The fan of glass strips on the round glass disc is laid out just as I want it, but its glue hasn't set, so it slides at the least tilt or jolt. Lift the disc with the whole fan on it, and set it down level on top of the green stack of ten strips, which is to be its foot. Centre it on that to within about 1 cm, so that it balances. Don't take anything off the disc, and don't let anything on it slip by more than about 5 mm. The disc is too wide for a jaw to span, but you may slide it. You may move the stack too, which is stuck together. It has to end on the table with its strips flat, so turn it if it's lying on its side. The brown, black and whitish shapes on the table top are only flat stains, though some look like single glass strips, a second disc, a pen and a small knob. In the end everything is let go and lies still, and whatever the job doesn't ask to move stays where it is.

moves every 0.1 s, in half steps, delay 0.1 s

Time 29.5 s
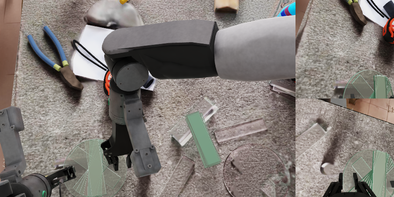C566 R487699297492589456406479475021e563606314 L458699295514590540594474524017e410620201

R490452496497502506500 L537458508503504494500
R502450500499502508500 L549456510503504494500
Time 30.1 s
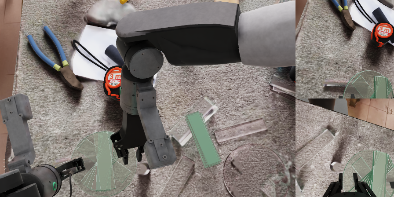C566 R495690299492589456405479475022e572600316 L466691297513591540594475525017e411624207

R550464514499500506500e558460506 L598468522503506492500
R560472516e562460502 L608474524503506492500
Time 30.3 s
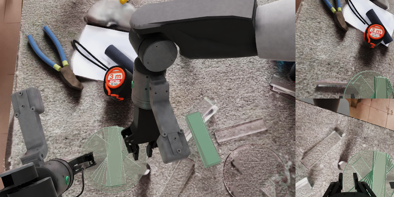C566 R504688301492589456406479474022e579596317 L474688300513591541594476525017e414630214

R564474519 L611478524503506492500
R568480519499502506500 L615484525503506492500
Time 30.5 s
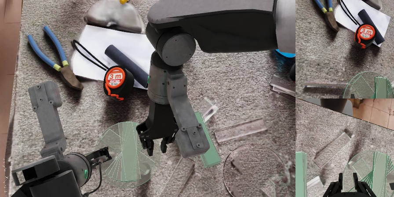C566 R510687303492589456406479474022e585594317 L480687301513590541594476525017e417634219

R565484521497502506500 L615488525503506492500
R566486519497504506500 L614490523501506492500e542522590
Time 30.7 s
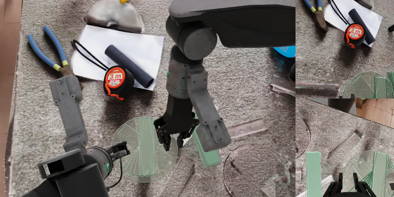C566 R519687305492589456406479474022e592593316 L489687304512590541594476525017e421639227

R564486519499504506500 L612490523501506492500e534492601
R556486515499502508500 L604492523503508494500
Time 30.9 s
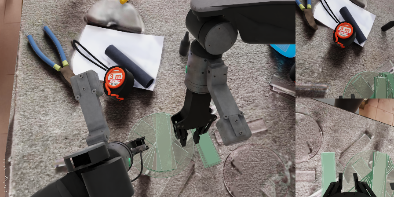C566 R527687308493589456406480474022e599592315 L498687306513590541593474526018e425640235

R550488514497502508500 L598492522503508494500
R541488511497502506500e541488486 L588494517501506494500e536476579
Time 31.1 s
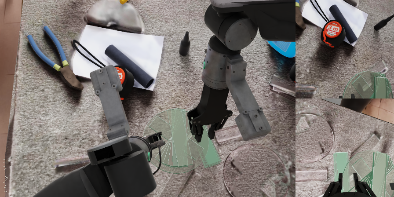C566 R536687310493589456406480474022e605592313 L507687308514590541593474525018e428637245

R535490510497502506500e535488487 L581494515501506496500e535476571
R523490508499502508500 L568492515503506496500
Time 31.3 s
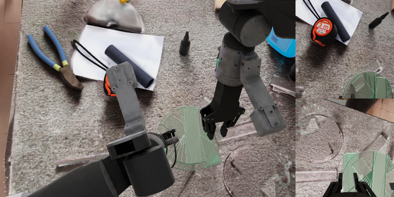C566 R540688311493589456406480474022e608592312 L511688309514591540593474525018e431636250

R515490505499502508500 L561492512503506494500
R504490501497502508500 L549494508503506494500e518478537
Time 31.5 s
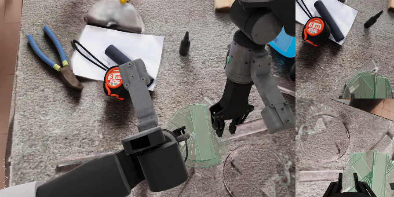C566 R544688313493590456406480474022e610592311 L515688311514590540593474525018e433635254

R494490499497502508500 L540494505503504496500e510468536
R486488498499502508500 L532490505505504497500
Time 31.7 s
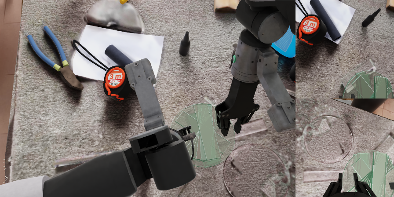C566 R546688313493589456406480474022e612592311 L517689311514591540593475525018e434633257

R485488495499502508500 L530488505503506494500
R481488495497502508500 L526490502503506494500e502482514
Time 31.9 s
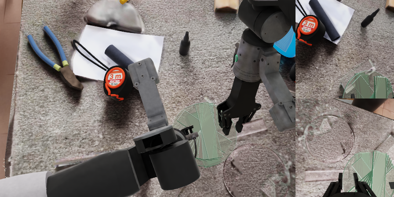C566 R547688313493589456406480474022e612592310 L517689311514591540594475525018e434632258

R479488494497502508500 L524488504503504494500e502482514
R477488494497502506500 L522488504503504494500
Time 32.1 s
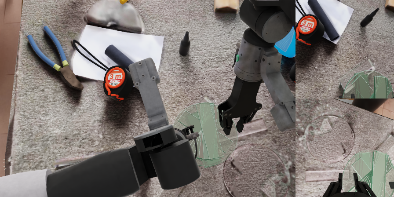C566 R547688313492589456406479475022e612592310 L517689311514591540594475525018e434631258

R477488492497502506500 L522488502503504494500
R479488492497502506500 L522488502503504494500
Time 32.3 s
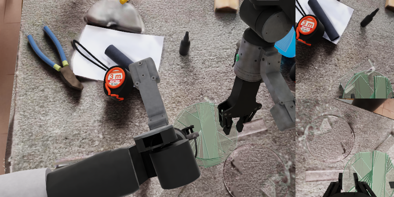C566 R547688313493589456405480475022e612592310 L517689311514591540594475525018e434630258

R479486492499500508500 L524488502503504494500
R479486492499500508500 L524488502503504494500
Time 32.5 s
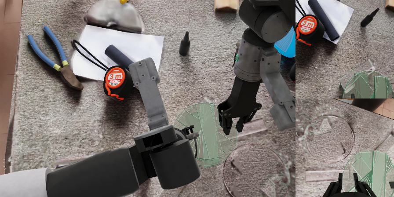C566 R547688313493589456405480475022e612592310 L517689311514591540594475525018e434630258

R479486494497502508500 L522488504503504494500
R477486494497502508500 L522488504503504494500
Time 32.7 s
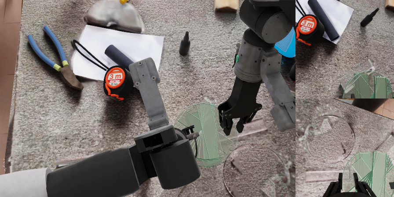C566 R547688313493589456406480475022e613592310 L517689311514591540594475525018e434630258

R477488494497502506500 L522488502503504494500
R477488494499500506500 L522490502503504494500
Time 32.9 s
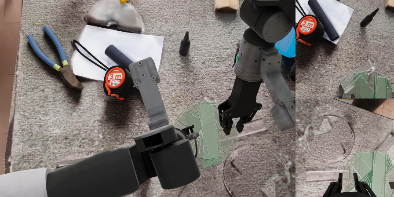C566 R547688313492589456405480475022e612592310 L517689311514591540594475525018e434630259

R477488494499500508500 L522490502503504494500
R477486492499500508500 L522490502503504494500
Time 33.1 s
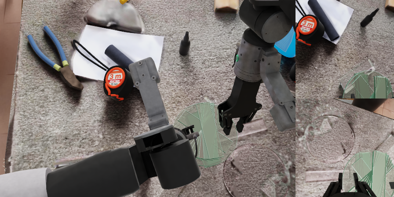C566 R547689313493590456405480474022e612592310 L517689311514591540594475525018e434630259

R477486492497502508500 L522490502503504494500
R477486492497502508500 L522490502503504494500
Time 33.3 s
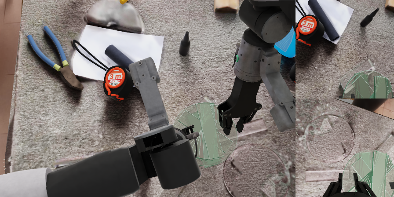C566 R547689313493590456405480474022e612592310 L517689311514591540594475525018e434630258

R477486494497502508500 L522488502503504494500
R477488492497502508500 L522490502503504494500
R477488492497502508500 L522492502503504494500
R475490490497502508500 L520494499503504494500
R473492490497502508500 L519498497503504494500e496476512
R473494490497500508500 L519500497503504494500e496472513
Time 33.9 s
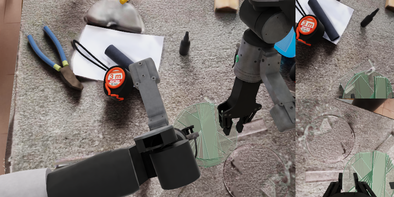C566 R547689313493589456405480475022e612592310 L517690310514591540593474525018e434629259

R473496490499500508500 L516496501505506497500
R475496490499500508500 L518496501503506494500
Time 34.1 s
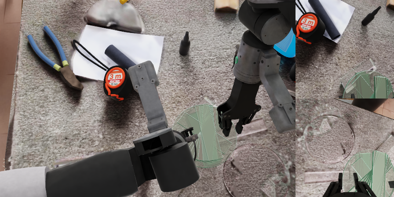C566 R546690313492590456406479474022e612593311 L517691310514590540594475525018e433627259

R475496490497502506500 L520496499503504494500
R477496492497502506500 L520498501503504494500
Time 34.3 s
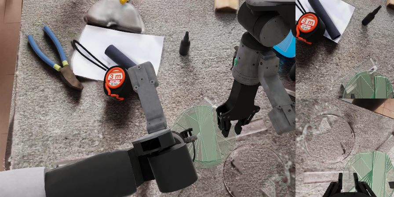C566 R546691313492590456405480474022e612593311 L517691310514590540594474524018e433627259

R479496492497502508500 L520500499503504494500e502486511
R479496492497500508500 L520500501503504494500e502484511
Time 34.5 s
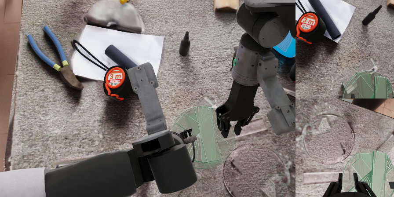C566 R546691312493590456405480474022e612593311 L517692310514590540593474525018e433626260

R477498492497502508500 L520498501503504496500
R477498492497502506500 L520500499501504496500
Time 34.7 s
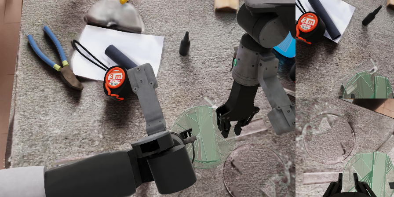C566 R546691313492589456406479474022e612594311 L517692311514590541593474524018e433625260

R479496492497502506500 L521500497501504496500
R479496492497502506500 L521500497501504496500
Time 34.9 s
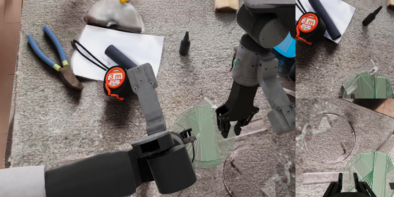C566 R546692313492589456406479474022e612594311 L517692311514590541593474525018e433625260

R479494492497502506500 L521500497501504496500
R479494492497502506500 L521500497501504496500
R479494490497502506500 L521500497501504494500
R479494490497502506500 L521498495501506494500
R479494490497502506500 L521498495501506496500
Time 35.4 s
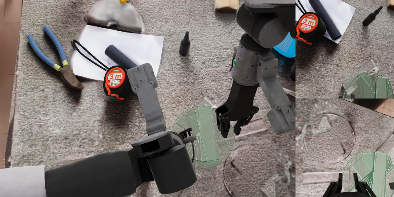C566 R546692313492589456406479474022e612594311 L516692311514590541593474524018e433625260

R479494490497502506500 L521498495501504496500
R479494490497502506500 L521498495501504496500
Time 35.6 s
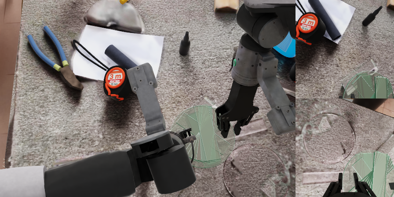C566 R546692313492589456406479474022e612594311 L516692311514590541593474524018e433625260

R479494490497502506500 L521498495501504496500
R479494490497502506500 L521498495501504496500
R479494490497502506500 L521498495501504496500
R479494490497502506500 L521498495501504496500
R479494490497502506500 L521498495501506496500
R481496491497502506500 L519498495501506496500
R481496491497502506500 L519498495501504496500
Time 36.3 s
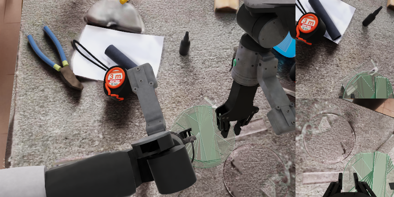C566 R546692313492589456406479474022e612594311 L516692311514590542594474524018e433625260

R487496492497502506500 L515498494501504494500
R491496494497502506500 L511500494501504494500
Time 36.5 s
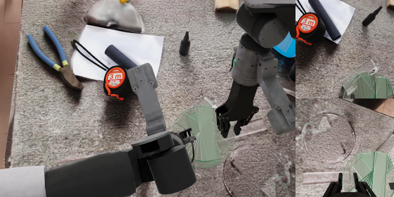C566 R546692313492589456406479474022e612594311 L516692311515590542593474524018e432625260

R495498495497502506500 L507500493
R499498494 L503500492e494488499
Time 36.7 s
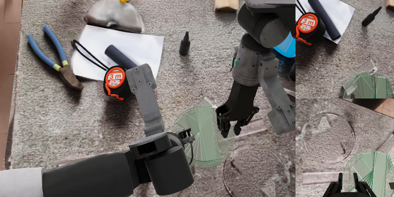C566 R546692313490589455406477475022e613594311 L516692311516589542593472523017e431624259

R503498496 L499500492e494486499
R507498497 L495498495
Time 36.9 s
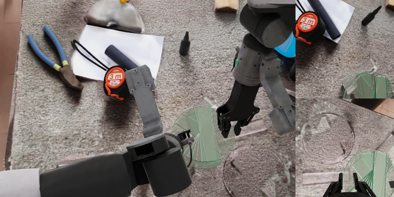C566 R546692312490589455406477475021e613594310 L516692310517589542593472523016e431624259

R510492500 L490492498
R514488502 L486486500
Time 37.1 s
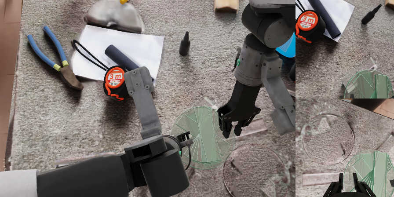C566 R547691312489588455406476475020e614594310 L515692309517589541593472523015e430623258

R521468506 L480466499
R527452507 L474452498
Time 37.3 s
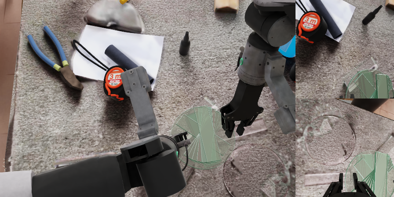C566 R549689312490588454406476475020e616593309 L514690308517590541593472523015e428621257

R531434509 L469432501
R533424509 L465422500
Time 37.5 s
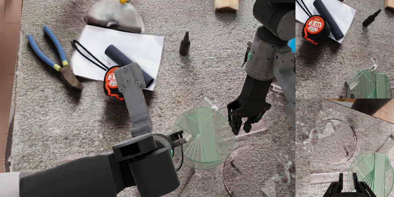C566 R553681313490588454406476476020e619589306 L510682307518590540593472523015e425617255

R525440510 L473436504
R516458511 L481456505
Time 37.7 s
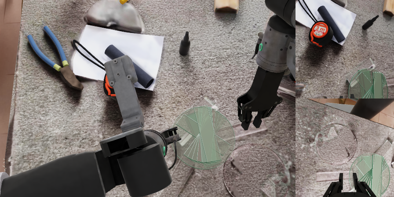C566 R555677313489588454406476476020e621586305 L508677308518590541593471523015e423615254

R510480504 L491480503
R504492503 L497490504
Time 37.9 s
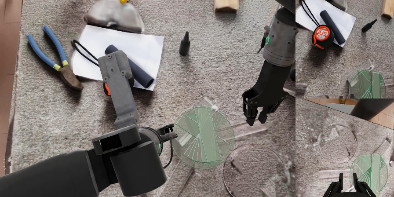C566 R556675314489588455406476476020e622585304 L507675308518589541593471523015e422614253

hold
hold
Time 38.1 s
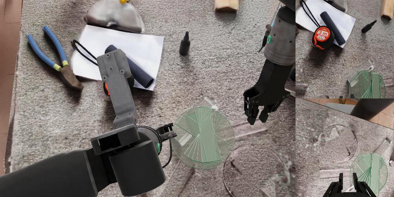C566 R556675314489588455406476476020e622585304 L507675307517589541593471522015e422614253

hold
hold
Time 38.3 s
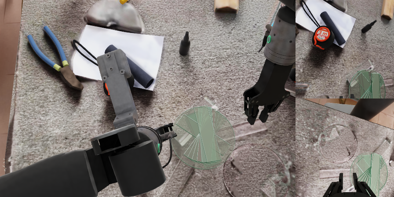C566 R556674314489589455406476476020e622585304 L507675308517589541593471522015e422614253

hold
hold
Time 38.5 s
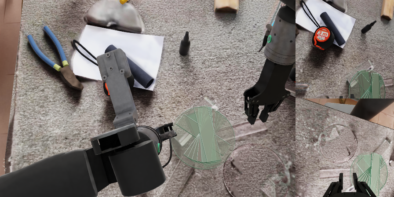C566 R556674314489589455406476475020e622585304 L507675308517589542593471522015e422614253

hold
hold
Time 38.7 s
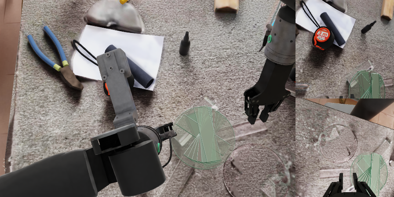C566 R556674314489589455406476475020e622585304 L507675308517589542593471522015e422614253

hold
hold
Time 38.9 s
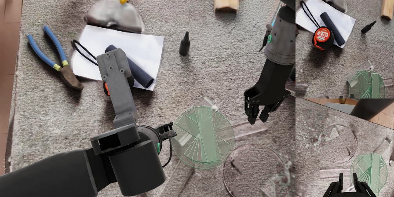C566 R556674314489589455406476476020e622585304 L507675308517589542593471522015e422614253

hold
hold
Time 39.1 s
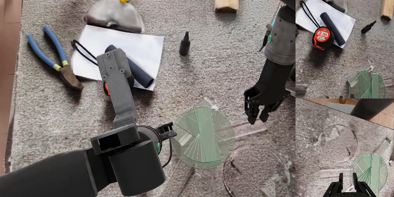C566 R556674314489589455406476476020e622585304 L507675308517589542593471522015e422614253

done
